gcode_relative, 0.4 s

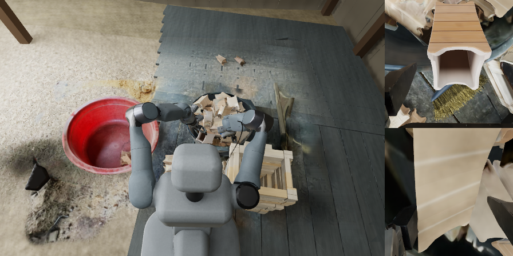R 536 -315 211, 9 -31 -95, 99 14 5, 71. L 525 -59 324, 0 -44 -90, -60 -72 35, 91. Camera -194 23 1618, 50 -1 -86, 1 -100 2

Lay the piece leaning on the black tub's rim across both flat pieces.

T1 G91 G1 X1.6 Y-12.7 Z71.4 A-0.1 B-0.1 C0.1 S71.5
T2 G91 G1 X0.2 Y-21.4 Z-45.6 A0.0 B0.0 C0.0 S88.1
